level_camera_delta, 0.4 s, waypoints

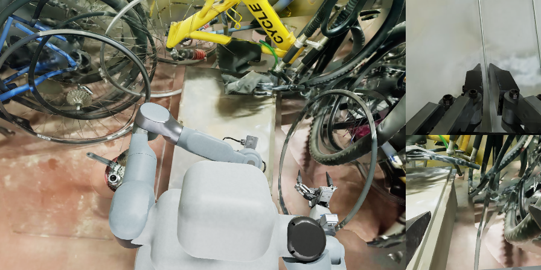R 428 1107 243, 8 31 95, 100 -1 -8, 101. L 201 1257 345, 12 93 34, 97 -5 -23, 10. Camera 1526, 1 94 33, 100 -1 0

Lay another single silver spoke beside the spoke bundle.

R500500500500500500500 L500500500499501500490
